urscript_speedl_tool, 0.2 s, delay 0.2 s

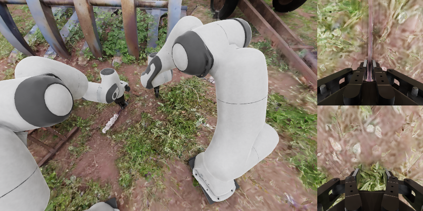R -13 765 619, 2 100 -2, -6 2 100, 44. L -257 775 503, 0 100 0, 90 0 -44, 8. Camera 802, 0 83 55, 100 0 0

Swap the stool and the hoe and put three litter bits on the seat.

speedl(in_tool([-0.003, 0.001, -0.001, 0.00, 0.00, 0.00]), a=5) # right
rq_move(124) # right
speedl(in_tool([-0.001, -0.001, 0.000, 0.00, 0.00, 0.00]), a=5) # left
rq_move(255) # left
